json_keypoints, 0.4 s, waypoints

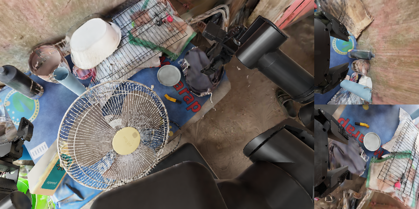R 375 -454 87, 33 18 -93, 53 -84 2, 82. L 583 330 150, 92 -28 -28, -29 -96 0, 82. Camera 157 -37 793, 24 -17 -95, -57 -82 1
{"right": {"points": [336.0, -475.7, 197.8, 348.0, -410.7, 85.3, 402.7, -497.2, 87.7]}, "left": {"points": [473.2, 363.4, 183.5, 568.6, 280.9, 150.2, 598.4, 378.9, 150.3]}}

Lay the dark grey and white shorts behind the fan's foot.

{"right": {"points": [358.2, -470.1, 172.2, 347.7, -419.1, 53.7, 403.2, -498.6, 54.2]}}
